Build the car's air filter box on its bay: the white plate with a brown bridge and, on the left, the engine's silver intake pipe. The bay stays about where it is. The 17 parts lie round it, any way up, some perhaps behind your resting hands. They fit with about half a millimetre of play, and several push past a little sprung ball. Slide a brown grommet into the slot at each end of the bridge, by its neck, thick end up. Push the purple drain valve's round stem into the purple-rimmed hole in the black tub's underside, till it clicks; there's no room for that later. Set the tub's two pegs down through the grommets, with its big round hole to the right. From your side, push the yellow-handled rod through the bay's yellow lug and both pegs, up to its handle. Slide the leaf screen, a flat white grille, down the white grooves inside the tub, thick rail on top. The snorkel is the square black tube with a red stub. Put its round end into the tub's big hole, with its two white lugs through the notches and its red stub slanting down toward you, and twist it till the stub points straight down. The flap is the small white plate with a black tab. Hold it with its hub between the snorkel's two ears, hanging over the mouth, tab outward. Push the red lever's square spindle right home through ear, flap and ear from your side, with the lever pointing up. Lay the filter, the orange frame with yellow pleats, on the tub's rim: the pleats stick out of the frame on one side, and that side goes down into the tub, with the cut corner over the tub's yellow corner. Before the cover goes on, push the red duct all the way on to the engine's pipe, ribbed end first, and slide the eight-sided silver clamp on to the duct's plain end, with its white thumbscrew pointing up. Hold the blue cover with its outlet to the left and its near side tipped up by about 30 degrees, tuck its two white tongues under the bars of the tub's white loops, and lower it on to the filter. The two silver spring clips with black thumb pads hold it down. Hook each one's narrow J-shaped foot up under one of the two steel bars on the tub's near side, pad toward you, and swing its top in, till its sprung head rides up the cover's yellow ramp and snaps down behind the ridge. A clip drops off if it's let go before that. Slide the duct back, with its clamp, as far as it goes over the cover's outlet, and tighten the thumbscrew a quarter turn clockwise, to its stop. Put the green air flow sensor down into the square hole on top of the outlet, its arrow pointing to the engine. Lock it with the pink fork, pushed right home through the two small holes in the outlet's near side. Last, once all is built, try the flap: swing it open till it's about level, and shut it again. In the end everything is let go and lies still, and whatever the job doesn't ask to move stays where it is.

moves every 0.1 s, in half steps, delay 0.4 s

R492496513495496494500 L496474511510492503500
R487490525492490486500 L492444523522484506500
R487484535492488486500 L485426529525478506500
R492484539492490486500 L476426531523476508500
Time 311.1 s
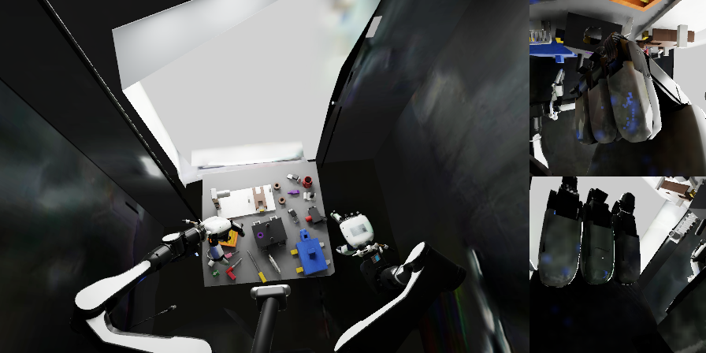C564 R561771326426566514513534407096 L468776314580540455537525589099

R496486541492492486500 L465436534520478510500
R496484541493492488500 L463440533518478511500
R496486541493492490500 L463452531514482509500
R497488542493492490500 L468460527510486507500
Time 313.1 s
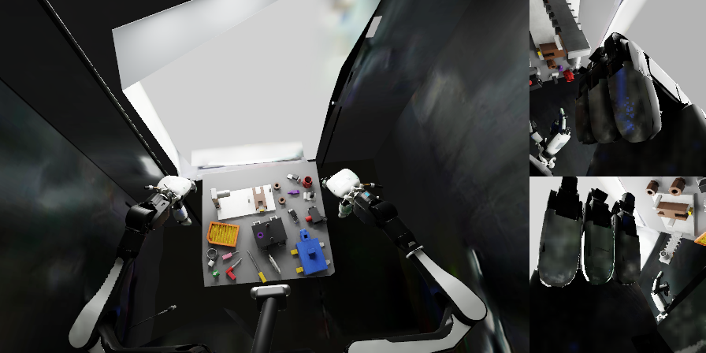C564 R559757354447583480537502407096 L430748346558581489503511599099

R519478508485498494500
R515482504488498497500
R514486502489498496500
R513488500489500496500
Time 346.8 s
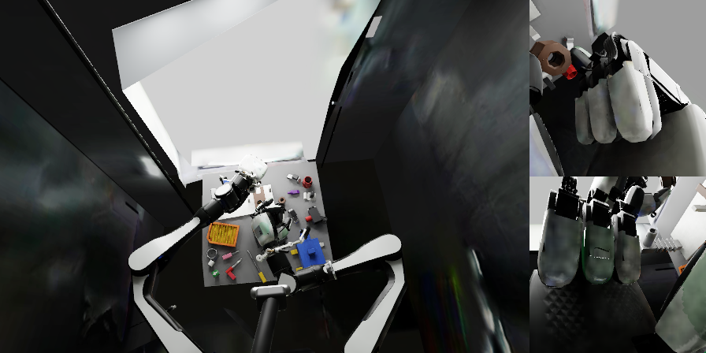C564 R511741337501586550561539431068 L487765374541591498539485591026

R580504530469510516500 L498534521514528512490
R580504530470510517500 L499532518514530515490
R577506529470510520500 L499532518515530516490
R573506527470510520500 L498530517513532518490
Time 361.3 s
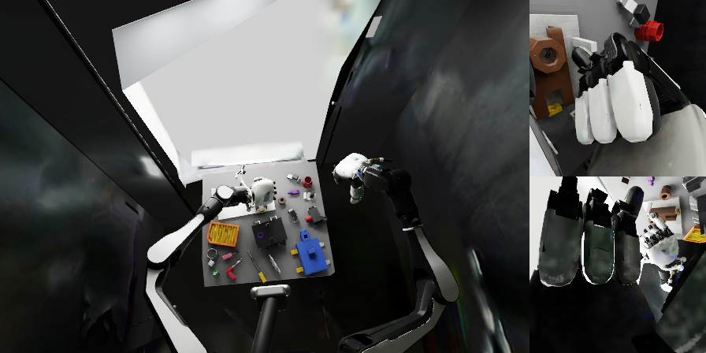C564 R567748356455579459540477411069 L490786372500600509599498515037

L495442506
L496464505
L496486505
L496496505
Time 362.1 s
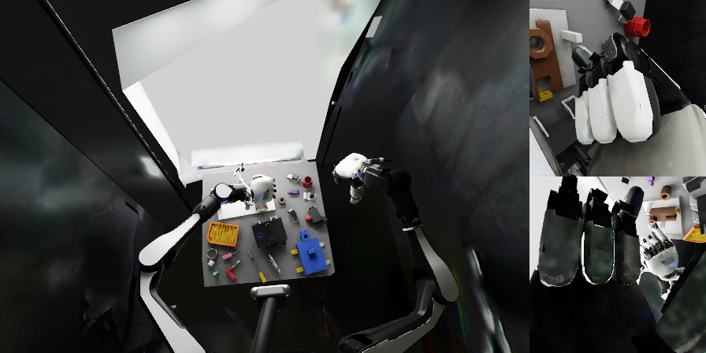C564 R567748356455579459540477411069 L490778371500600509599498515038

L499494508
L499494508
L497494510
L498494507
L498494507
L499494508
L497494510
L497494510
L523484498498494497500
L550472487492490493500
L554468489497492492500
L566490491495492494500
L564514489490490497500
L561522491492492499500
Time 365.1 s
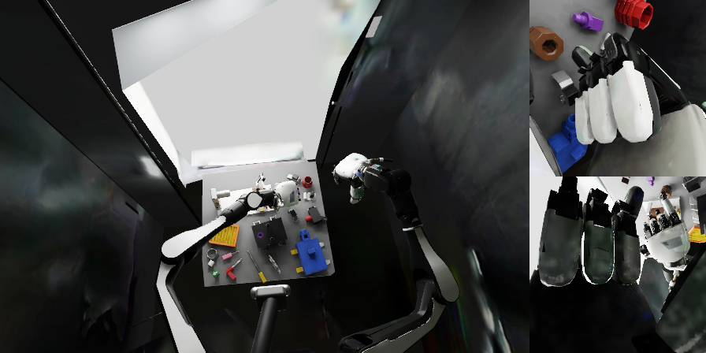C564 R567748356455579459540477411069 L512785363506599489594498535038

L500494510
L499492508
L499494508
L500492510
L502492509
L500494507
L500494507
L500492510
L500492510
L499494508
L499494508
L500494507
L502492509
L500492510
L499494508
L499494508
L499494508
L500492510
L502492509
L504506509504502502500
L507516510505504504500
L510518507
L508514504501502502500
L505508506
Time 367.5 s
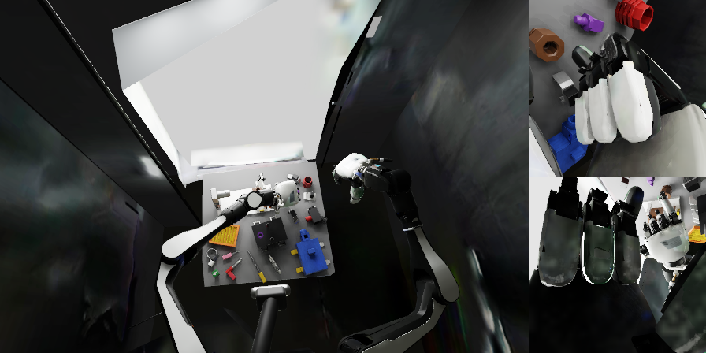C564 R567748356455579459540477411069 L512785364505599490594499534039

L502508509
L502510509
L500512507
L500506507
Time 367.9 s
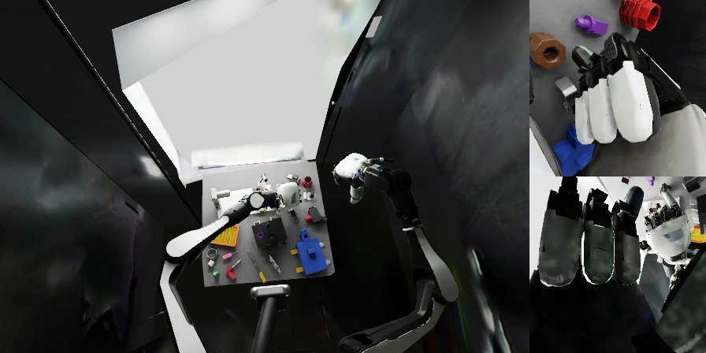C564 R567748356455579459540477411069 L513789364503599490595500532039

L502496509
L501490512
L501490512504496499460
L500492510504496499460
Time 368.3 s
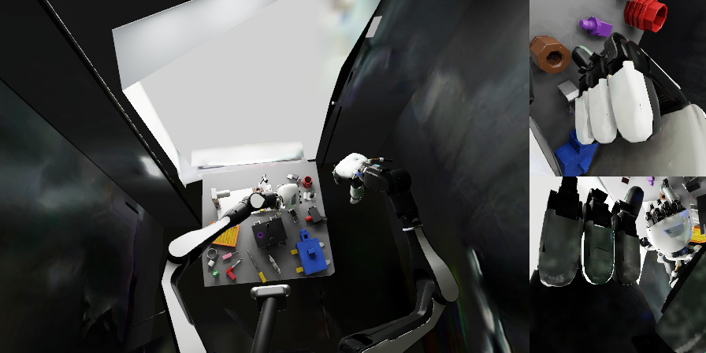C564 R567748356455579459540477411069 L513791364503599490595500532039

L500492510504498499477
L500494507502500499478
L500494507502500499478
L499494508503498500478
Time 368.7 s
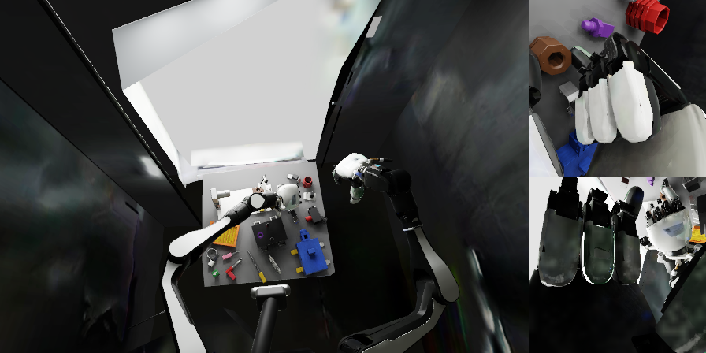C564 R567748356455579459540477411069 L513792364503599490594500533027

L500494510
L500494510
L500492510
L499492508
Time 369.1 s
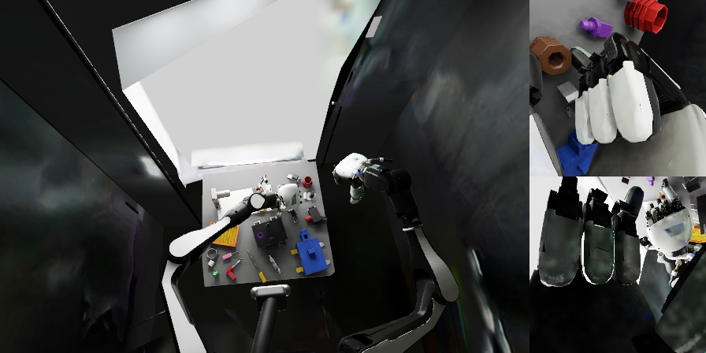C564 R567748356455579459540477411069 L513791364503599490595500533026

L499494508
L500494510
L502494509
L500494510
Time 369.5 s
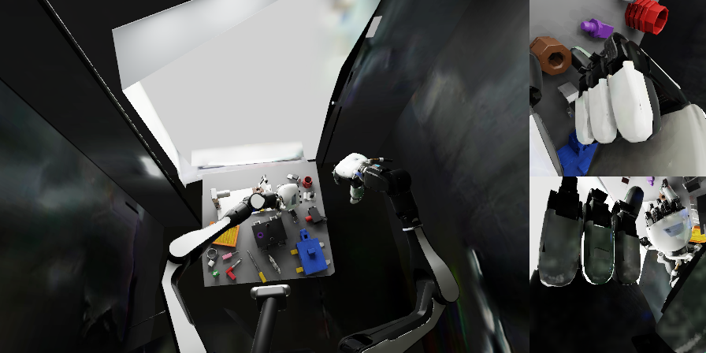C564 R567748356455579459540477411069 L513792364503599490594500533026

L500494510
L499492508
L500492507
L500494510
L500494510
R482520503498496507500 L494474509
R464538505495492514500 L490454507503500498490
R455546507493492518500 L477442492508508494490
R453546508494494519500 L459440479508512494490
R458540507495494516500 L442460463502512496490
R464534505495496514500 L435478457502512499490
R471524505497498512500 L444488462502508499490
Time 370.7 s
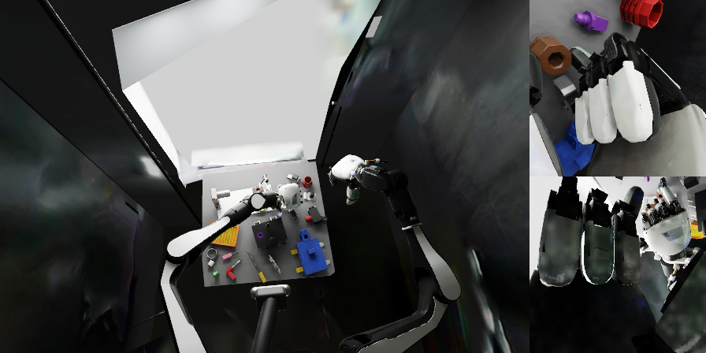C564 R562753357451575455546478414069 L513786362504600492595498530026

R468528504497496512500 L446494465500506500490
R465534504495494514500 L446498468500506500490
R460538503494494515500 L449508486
R455538504493494518500 L451520502497498502490
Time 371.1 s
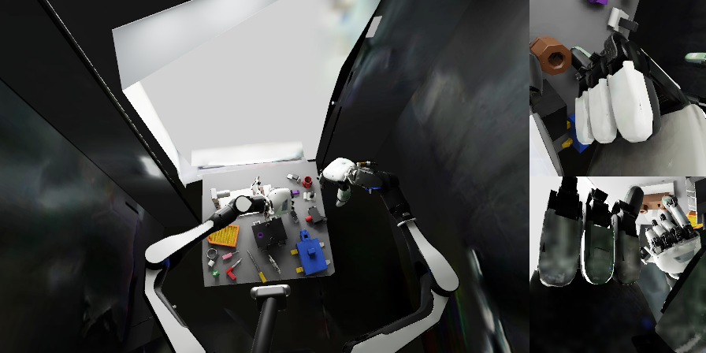C564 R555760358446568451551481416069 L504781354505600492598497521026

R454540502493492518500 L472524513498496504490
R453542501492492516500 L490524517500496503490
R447544500492490519500 L499510516
R446544501492490519500 L504500512
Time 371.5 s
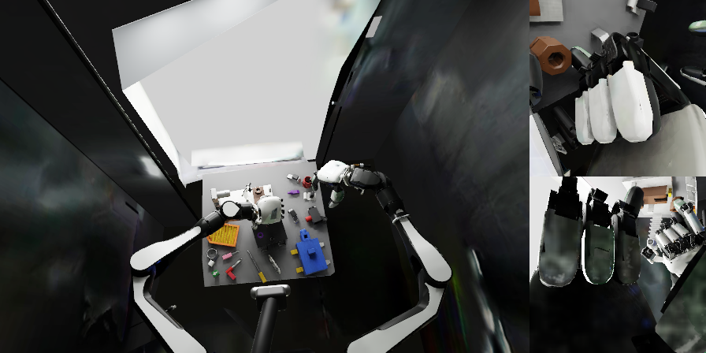C564 R549766359442563447556484419070 L497783349505599491599497516026

R457534500494494515500 L504494509
R464530499494494512500 L502494509
R469524499496494511500 L502494509
R474524502497496510500 L500496507
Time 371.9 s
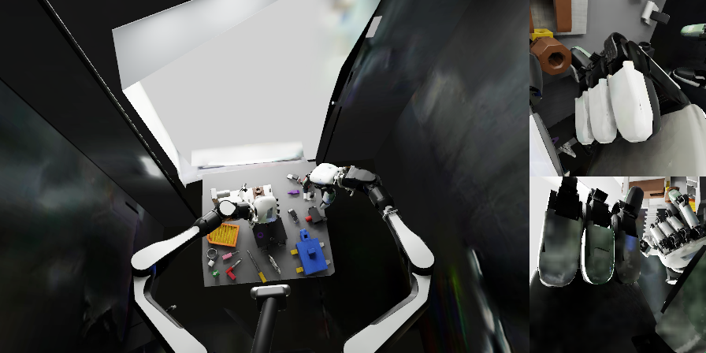C564 R540774360438553441563489423070 L493786350503599490598499518026

R477518500496496508500 L500496507
R480516497496496505500 L500496507
R482514499499496506500 L502496509
R484512499499496506500 L502496509
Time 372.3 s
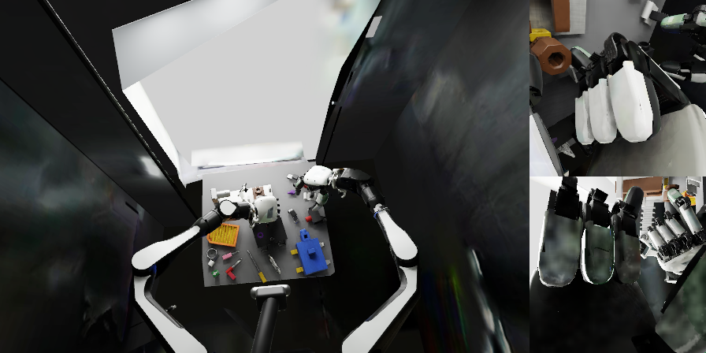C564 R535779360437547439566492425070 L493786350503599489598499519026

R486512501496496505500 L500496507
R487510500 L500494507
R490504500 L500494507
R494498499501500502500 L500494510
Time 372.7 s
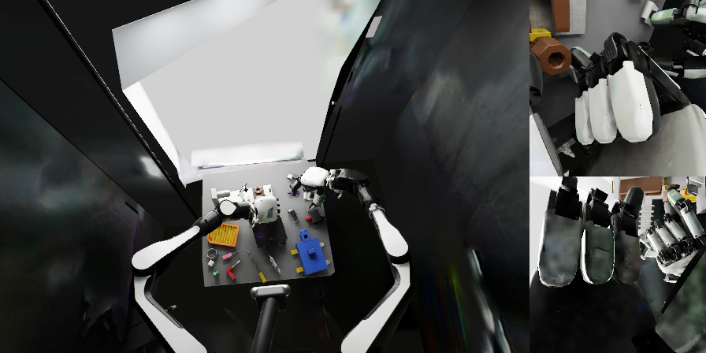C564 R532782360436544437568494427070 L493786350503599489598499519026

L499496508
L500496507
L500496507
L500494507
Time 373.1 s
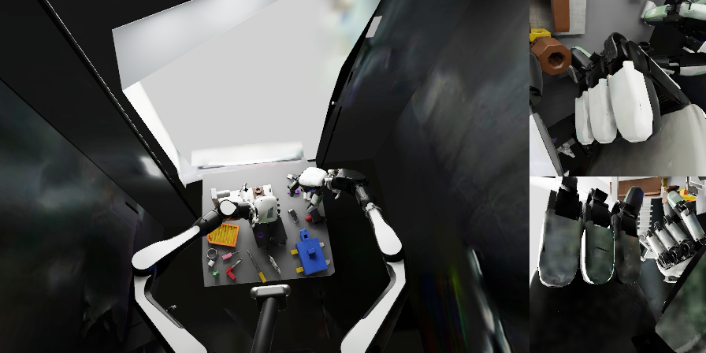C564 R530783360436542436569494428070 L493786350503599489598499519026

L500494507
L499496508
L499496508
L499496508
L500494510
L500494510
L500496507
L500496507
L500496507
L494496512504498499490
L489498516504496499490
L486498515503494500490
L488498514503496500490
L488498517506496501490
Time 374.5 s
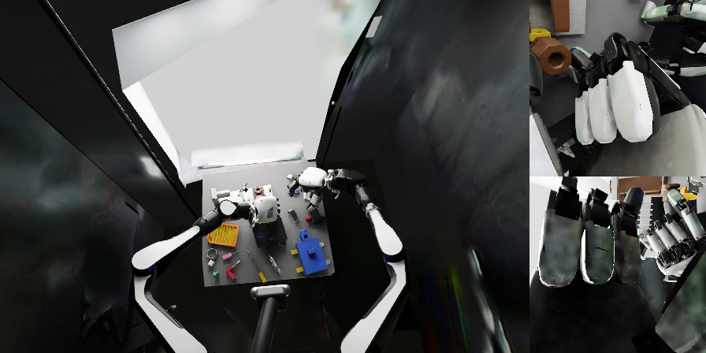C564 R530782360436542436569495428070 L494786351503599490598499518026

L489498518506496501490
L493496518506496501490
L498494514
L498494511
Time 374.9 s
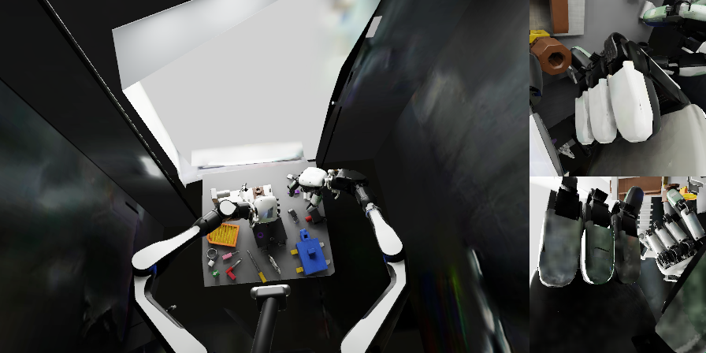C564 R530782360436542436569495428070 L494786351504599490598498518026

L500494510
L498494511
L497496510
L499496508
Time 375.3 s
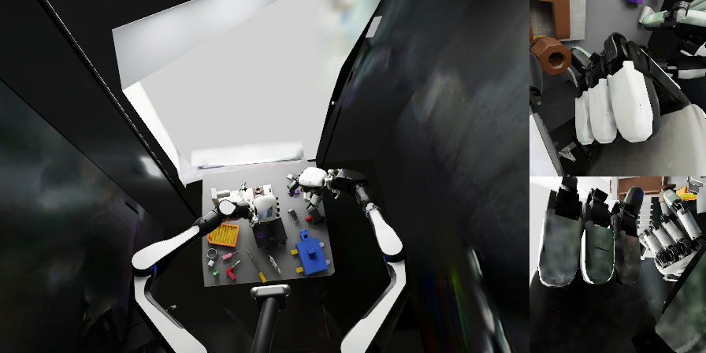C564 R530782360436542436569495428070 L493786352504600492598498520026

L499494508
L500494510
L498494511
L497496510
L497496510
L497496510
L499494508
L499494508
L504492509502500499490
L509492508503502500490
L508494507
L504494509
L502494509
L500494507
L498496507
L498496507
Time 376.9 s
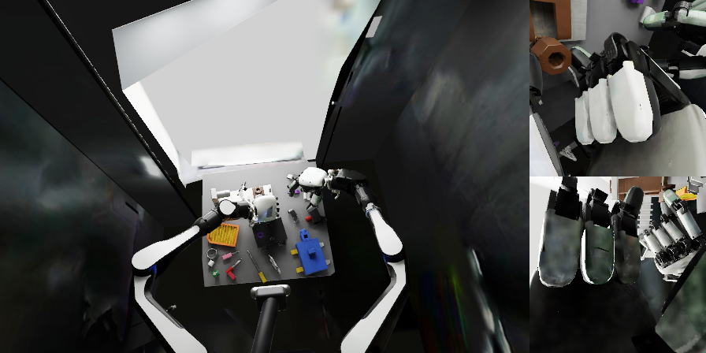C564 R530782360436542436569495428070 L493786352503600492598499519026

L499496508
L499496508
L499496508
L499494508
L500494510
L500494510
L499494508
L499496508
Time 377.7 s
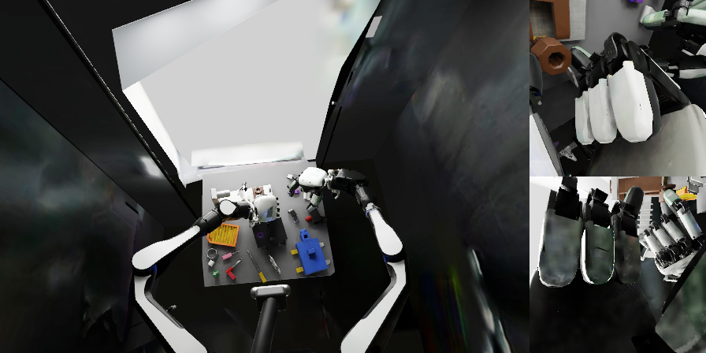C564 R530782360436542436569495428070 L493786352503600492598499519026

L499496508
L499494508
L500494510
L500494510
L500494513
L499492516
L498492517
L499492518
L499492518
L500494520
L499496516
L497498510
L498498507
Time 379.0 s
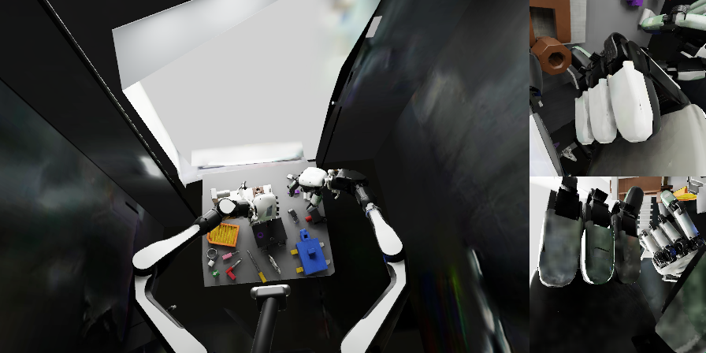C564 R530782360436542436569495428070 L493786353503600492598499519026

L499496508
L499494508
L499494508
L499494508
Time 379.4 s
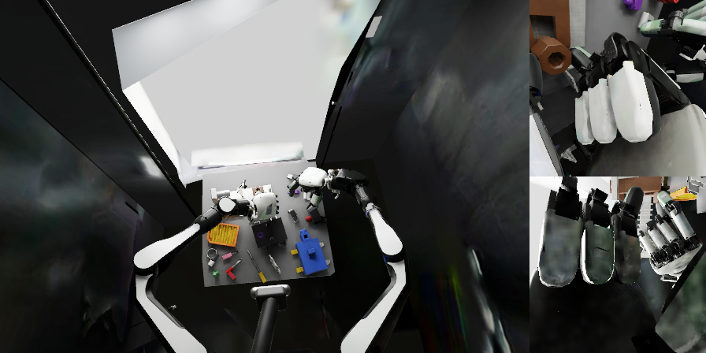C564 R530782360436542436569495428070 L492786354503600492598499519026

L500494510
L500494510
L499496506
L499498506
L499498506
L499498506
L499496506
L499496506
L499496506
L499496506
L499498506
L499498506
L500494513501500502509
L500492517
L502492519
L500494520
L498494521
L498496517
L497498510
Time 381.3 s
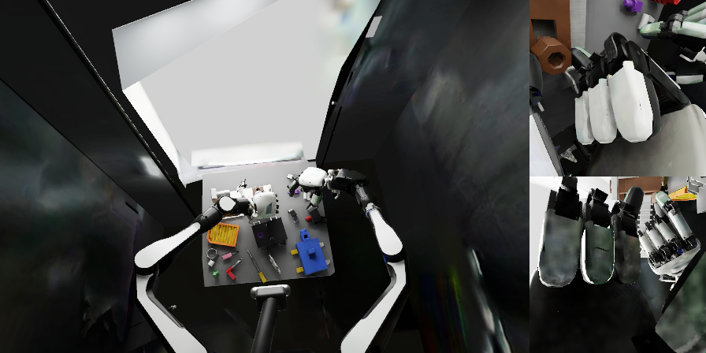C564 R530782360436542436569495428070 L492786355502600491598500519026

L499498506
L499498506
L499496506
L499496506
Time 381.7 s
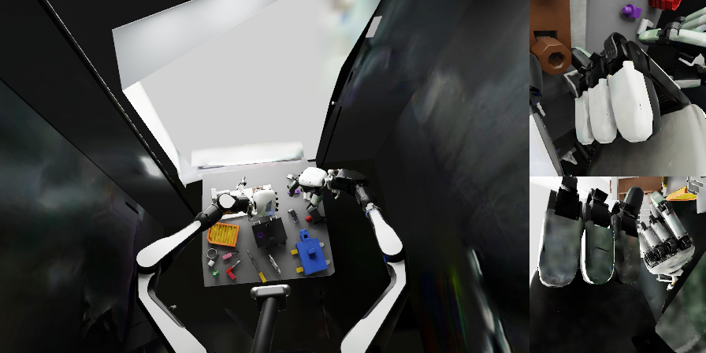C564 R530782360436542436569495428070 L492786357502600492598500518026

L498498504
L498498504
L498498504
L500498503
L501498504
hold
L498498504
L498498504
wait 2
L500496510
L501494514
L500492517
L501492514
L501492514
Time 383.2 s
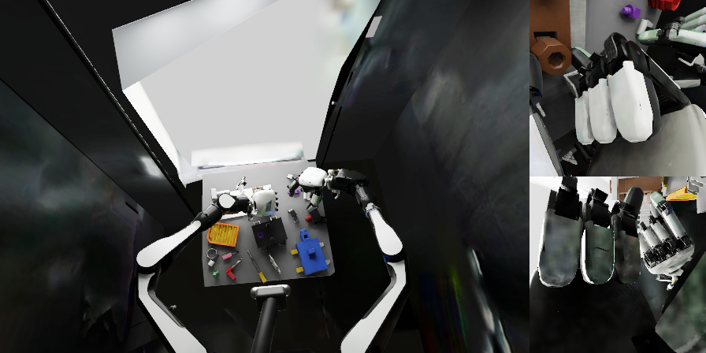C564 R530782360436542436569495428070 L492786358502600492598500518026

L502492516
L500494513
L499496508
L498496507
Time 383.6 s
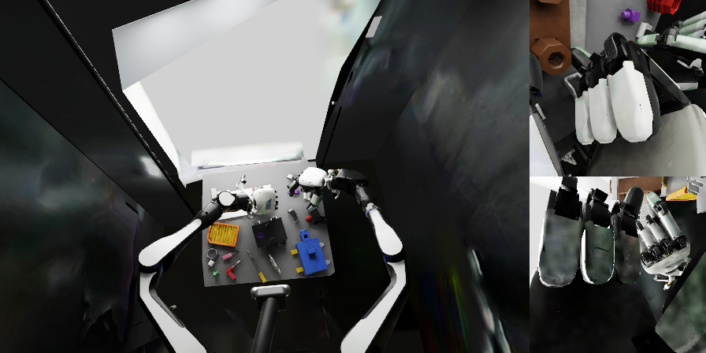C564 R530782360436542436569495428070 L492786359502600491598500518026

L499496506
L499496506
L501496504
L501496504
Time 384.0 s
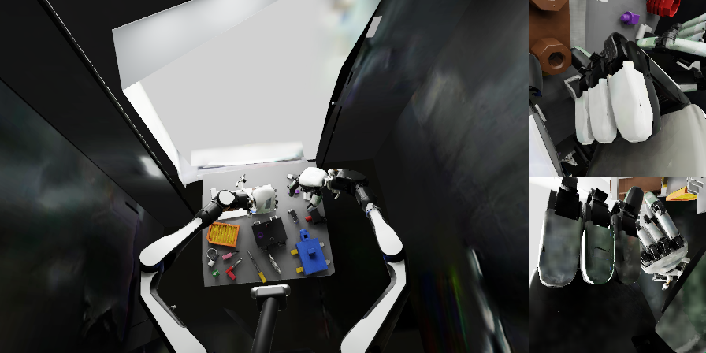C564 R530782360436542436569495428070 L491786360502600491598500518026

L502496506
L502496506
L501496504
L499496506
L499496506
L499496506
L501496504
L501496504
L501496504501500502526
L502496506501500502526
L502498503500500500517
L500502500500500500511
L500502497500500500507
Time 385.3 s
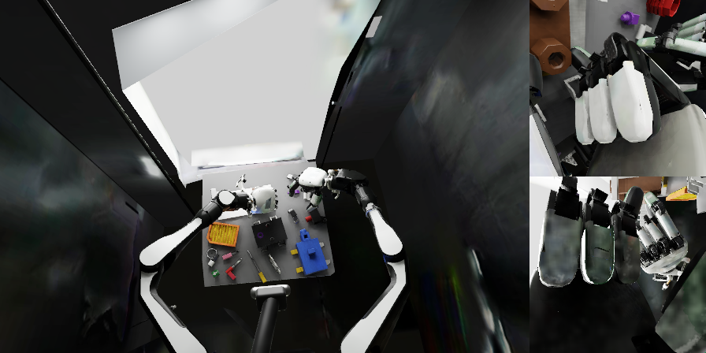C564 R530782360436542436569495428070 L491786360502600492598500518028

L500502497498500501506
L500502497498500501505
L502502499500500500505
L497482500
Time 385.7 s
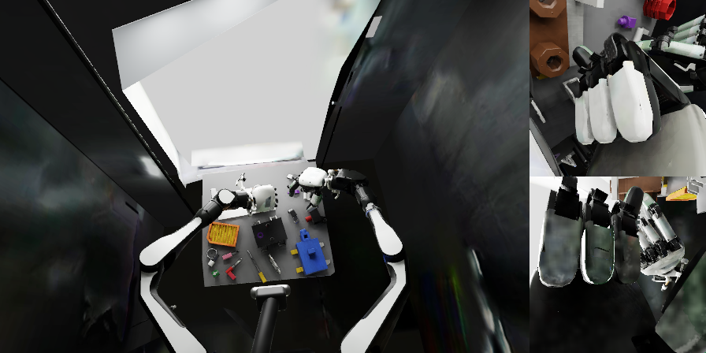C564 R530782360436542436569495428070 L491785361502600493598500519041

L494462502502500499500
L495450504
L494452502
L494474499
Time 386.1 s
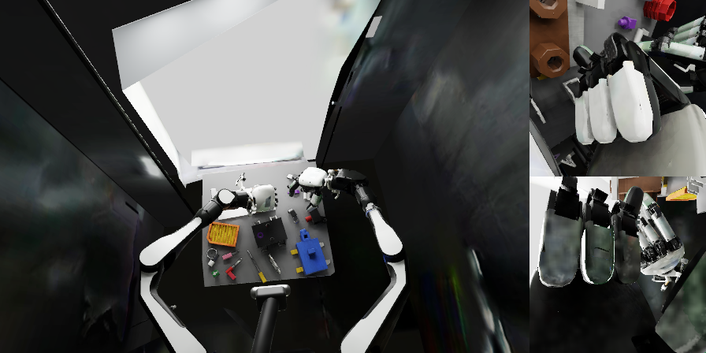C564 R530782360436542436569495428070 L491785361501600492598500519042

L498494497
L499504496
L501506494
L499504496
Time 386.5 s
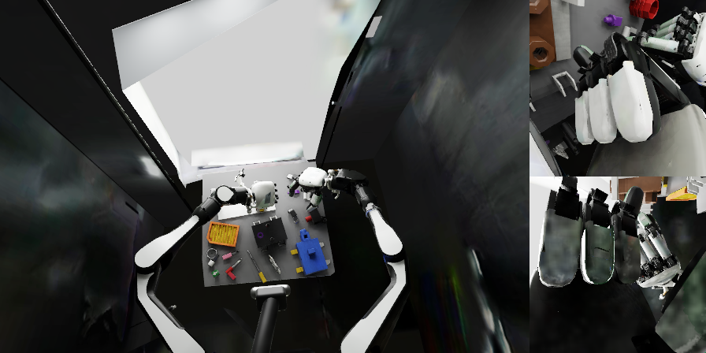C564 R530782360436542436569495428070 L491776363503600494598498519042

L499504496
L499504496
L499504496
L499502496
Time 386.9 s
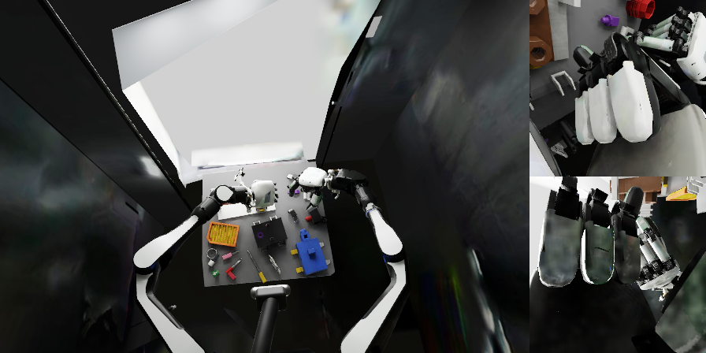C564 R530782360436542436569495428070 L491776362503600494598499519042

L499502496
L500502497
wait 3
L500502497
R490488507498498497500 L496482501502490489500
R482474516495496494500 L488462504506482478500
R477474520493496488500 L478458501503476475500
R478486514490496480500 L472466499499472476500
R480494510488498474460 L474470495498472477500
R480496510488500471460 L474472489494470479500
R480496510490502470461 L472472486493470480500
R480496510490504470477 L469472489494470482500
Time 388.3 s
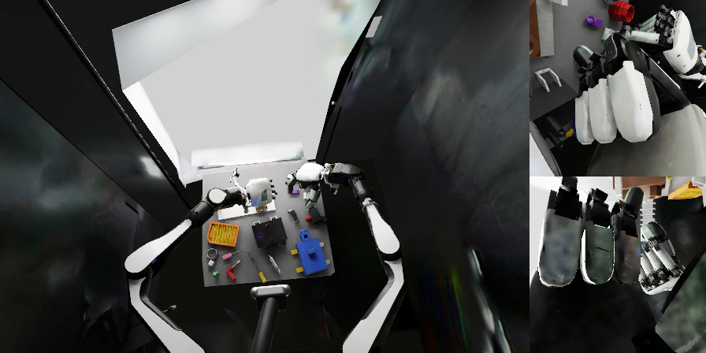C564 R528778363440543432568483429070 L490769362519598497593482532042

R479496508491504469489 L466470488492468483500
R477498510493506468500 L463468488491466484500
R478500507495506466500 L458472487489466488500
R478500507496508465500 L452476483487466490500
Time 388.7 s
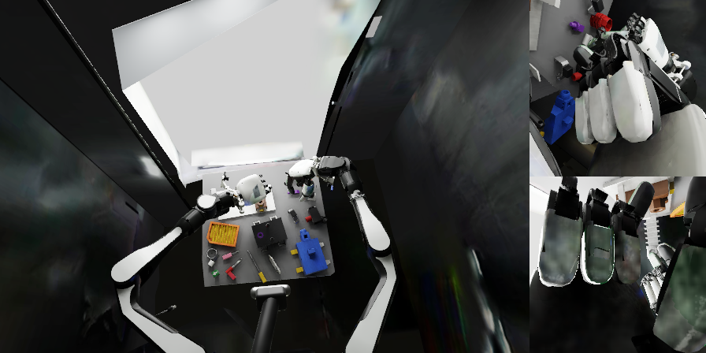C564 R527778364446547430562465429029 L486764361532595499584472547042

R478500507499508466500 L447480483487466492500
R479500506502508466500 L444482479485466494500
R477502502505506466500 L438484484488468497500
R477502502507502467500 L434484485486468498500
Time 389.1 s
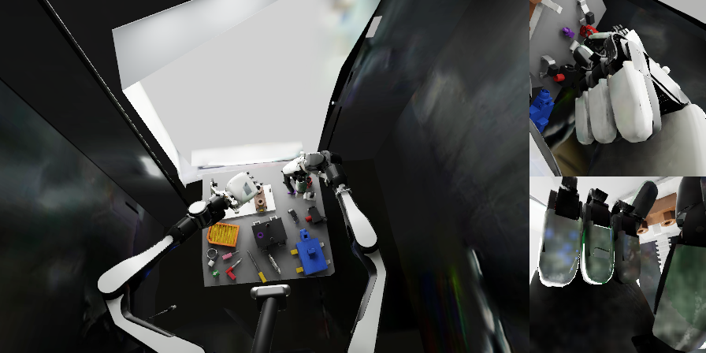C564 R525777366453555431546449428022 L480759359541591500568469566042

R477504502512502466500 L428484484486468501500
R477504502513502468500 L425484484483466498500
R486510501516498468500 L424484485482468496500
R492516499516498468500 L419486489482468496500
